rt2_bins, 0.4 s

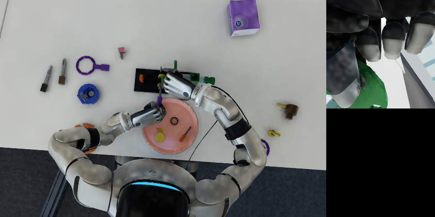R 330 -19 126, 72 10 -69, 6 -100 -8, 9, tips -8 -87 121, -11 -108 121, -1 -82 78, 13 -84 73, 29 -88 66. L 247 22 32, 60 -37 -71, -4 -90 43, 14, tips 22 78 130, 19 104 130, 20 80 83, 32 82 74, 44 86 63. Camera 132 -11 899, 12 2 -99, 13 -99 0

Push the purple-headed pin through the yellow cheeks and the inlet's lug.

0 128 128 127 128 128 128 255 128 128 128 128 128 128 128 128 128 128 128 128 128 128 128 128 128 128 128 128 128 255 128 128 128 128 128 128 128 128 128 128 128 128 128 128 128
